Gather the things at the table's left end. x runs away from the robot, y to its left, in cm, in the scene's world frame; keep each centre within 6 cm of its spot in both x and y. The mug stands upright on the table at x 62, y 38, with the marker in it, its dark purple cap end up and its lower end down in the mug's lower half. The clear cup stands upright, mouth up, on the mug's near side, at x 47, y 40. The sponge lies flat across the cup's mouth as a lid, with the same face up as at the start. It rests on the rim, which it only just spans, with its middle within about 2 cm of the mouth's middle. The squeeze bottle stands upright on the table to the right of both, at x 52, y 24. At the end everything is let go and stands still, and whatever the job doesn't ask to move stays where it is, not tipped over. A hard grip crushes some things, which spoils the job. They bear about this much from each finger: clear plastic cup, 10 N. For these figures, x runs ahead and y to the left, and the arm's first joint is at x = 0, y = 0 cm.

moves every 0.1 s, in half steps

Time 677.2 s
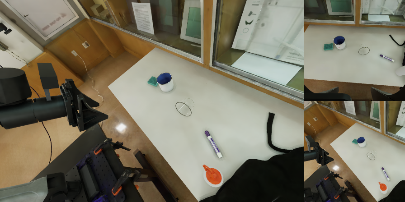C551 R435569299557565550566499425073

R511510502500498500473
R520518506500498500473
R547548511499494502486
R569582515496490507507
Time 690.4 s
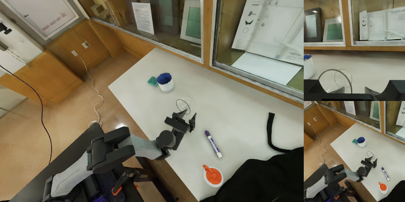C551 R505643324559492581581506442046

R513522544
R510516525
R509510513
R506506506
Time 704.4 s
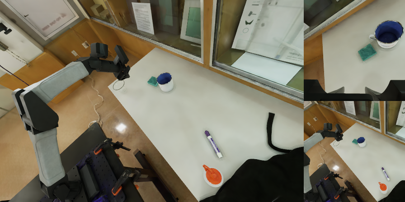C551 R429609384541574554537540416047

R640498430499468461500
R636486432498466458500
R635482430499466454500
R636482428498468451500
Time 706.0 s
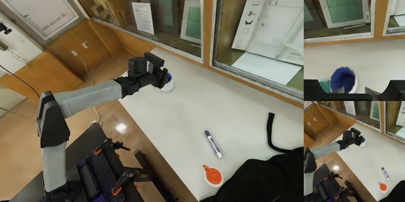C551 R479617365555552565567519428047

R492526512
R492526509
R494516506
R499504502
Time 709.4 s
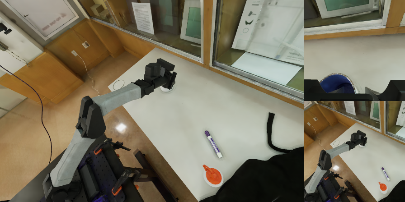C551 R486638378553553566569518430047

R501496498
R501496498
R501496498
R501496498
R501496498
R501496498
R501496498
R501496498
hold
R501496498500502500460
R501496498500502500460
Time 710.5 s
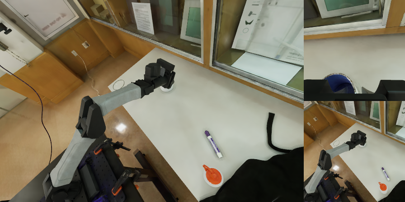C551 R486638378553553566569518430032

R500496500500502500469
R500496500500500500491
R501498498500500500492
R501498498500500500492
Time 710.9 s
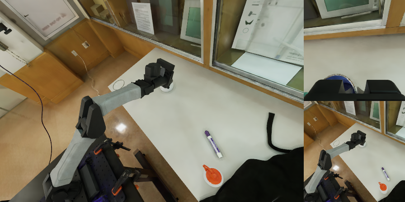C551 R486638378554552566569518430009

R501498498500500500492
R507452504506500494492
R511404512511500490492
R512380515515500488492
R514358519517500485493
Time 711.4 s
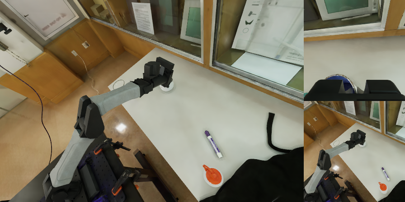C551 R486634378554551566569518430009

R485350535519498486493
R454356549516496486493
R403392571510494495493
R362430585506492502493
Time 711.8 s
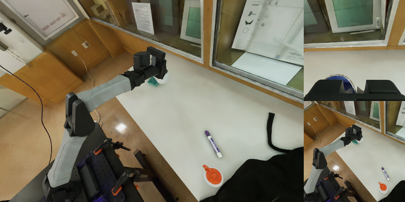C551 R479620384556546568570516431009

R341458589504496509493
R339472582501502513493
R353498570499508513493
R369518564498510511493
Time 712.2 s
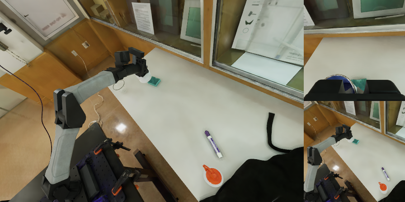C551 R449624397549556567572517433009

R391508559501508506493
R405504560503506502493
R435524546503504502493
R457548534504504500493
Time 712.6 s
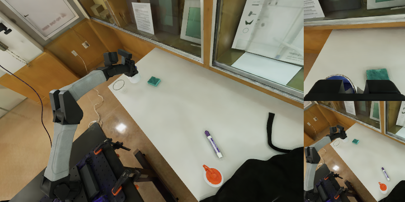C551 R432626404548558566573516433009

R484560521503504502493
R502564511503506502493
R508552505503506502493
R508540505503504502493
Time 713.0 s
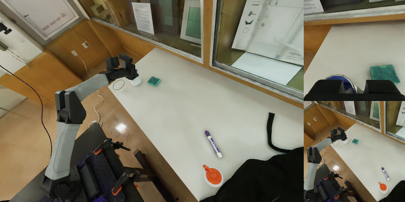C551 R429634406549557566572516433009

R505530503
R505530503
R504528500
R505526503
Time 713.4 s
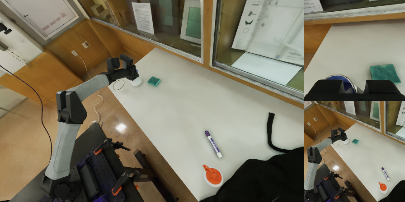C551 R429635406549557566572516433009

R505522503
R505520503
R503516502
R505504503
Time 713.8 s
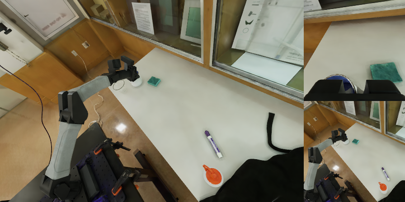C551 R429638406549558565571517432009

R505498503
R505498503
R503498502
R503498502
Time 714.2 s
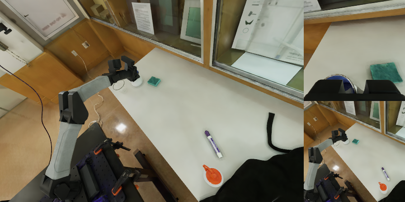C551 R429638406549558565571517432009

hold
hold
hold
hold
R500498500501500498539
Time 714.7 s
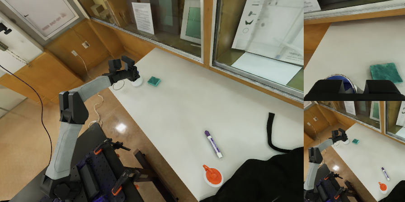C551 R430638406549557566571518432011

R499498502501500498539
R498500499500500500533
R498504496497500501511
R498504496
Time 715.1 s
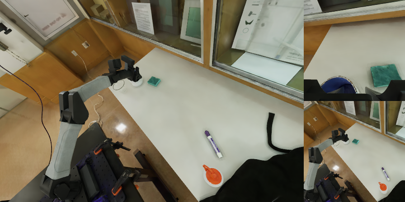C551 R430637407549556566571518432047

R498504496
R498502496
hold
hold
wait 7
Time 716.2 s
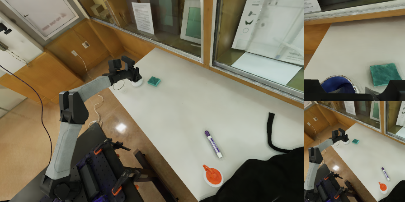C551 R430638406549557566571518432046

hold
R499496502
R499494502
R501494503
R502450511509500496500
R505404518515500495500
R506382520519500493500
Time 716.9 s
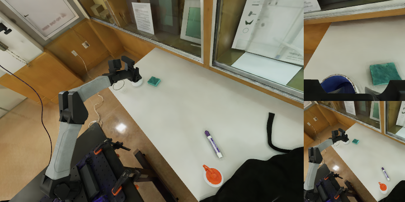C551 R430638406549557566571518432046

R507362523523500493500
R517356514521500490500
R526362500517498487500
R560398458498498480500
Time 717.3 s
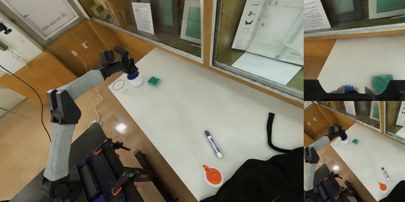C551 R431618408551549571572520434046

R594430420481496474500
R620468387466494471500
R628492370457492470500
R620504368452486472500
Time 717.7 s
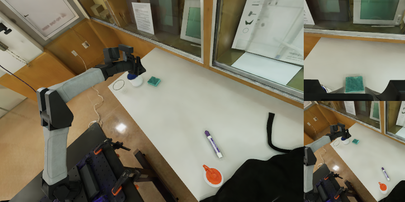C551 R451615389558555561573499431046

R608504372449482472500
R603498376451476473500
R604490379452474474500
R607484374452472474500
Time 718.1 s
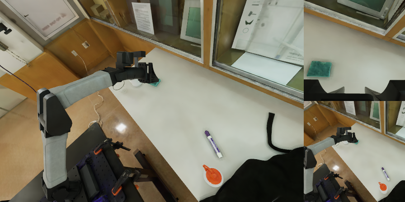C551 R468620366559565548576474441046

R608482372451470476500
R604484370452468479500
R602484370452466482500
R598486368451464483500
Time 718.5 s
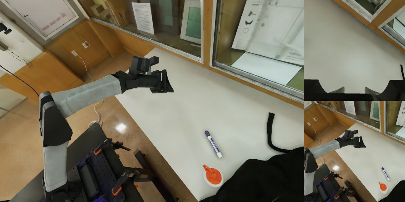C551 R486622342559573535580455459046

R598484368453462484500
R593504365452460490500
R590524363448458496500
R590522366453456496500
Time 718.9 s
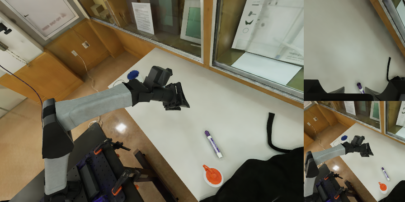C551 R500624315555580523583447484046

R597516370456454495500
R595528378459454498500
R590542384461454499500
R562564428471464501500
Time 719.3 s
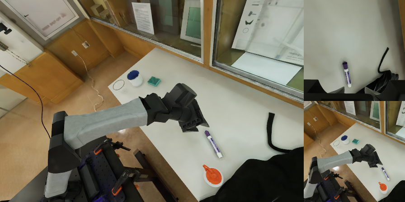C551 R513628291551585514584447509046

R539580468482472503500
R521570501492480502500
R512548522498484499500
R513522520500490496500
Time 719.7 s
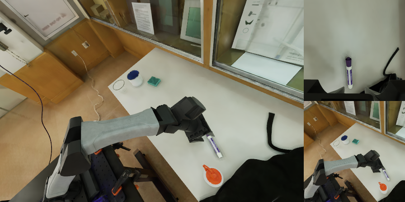C551 R516637287549586513584449519046

R510514518501492498500
R502518515500494500500
R502518515
R502518515
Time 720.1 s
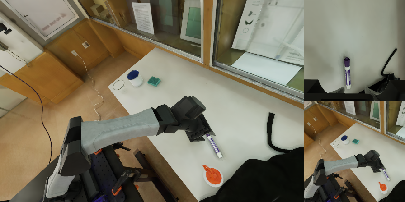C551 R517636287550586513584449520046

R502518515
R500518514
R502514511
R505502508
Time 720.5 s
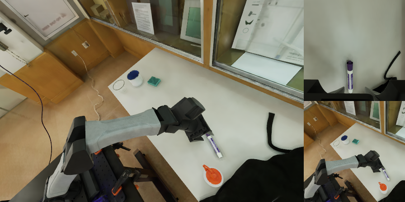C551 R516640288548587513584450522046

R508492505
R510486504
R507490500
hold
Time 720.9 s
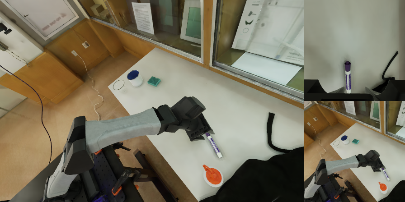C551 R517639289549586514583449521046

hold
hold
R498516499
R498532499
R501558498
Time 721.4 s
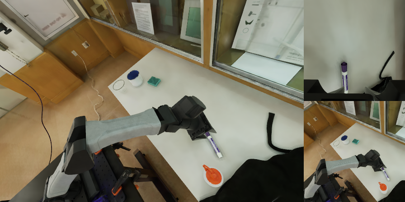C551 R519639290552584516581446521046

R499586497497502508500
R498588496496502510500
R501568498498502506500
R506532499
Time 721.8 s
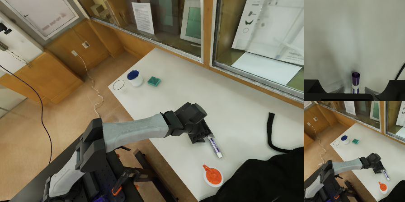C551 R518652290548587514584450522046

R509508501
R502512497
R499514494
R499512494
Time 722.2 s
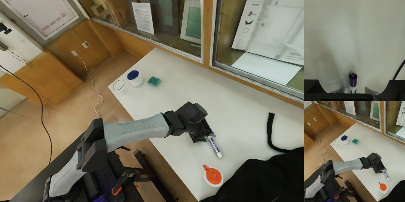C551 R519652290549586514583449522046

R499510494
R499510494
R499510494
R498510496
R498510496
R498510496
R497510498
R495510497
R497508498
R497508498
R496508500499500502460
R496508500499500502460
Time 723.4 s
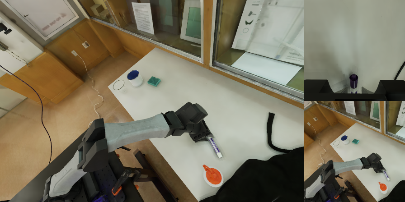C551 R519653290549586514583449521023

R498502499499500502469
R501492498500500500487
R500492500500500500488
R500492500500500500488
R513450506503500492490
R524408511505500484490
R529382514507500481490
R533356519511500476490
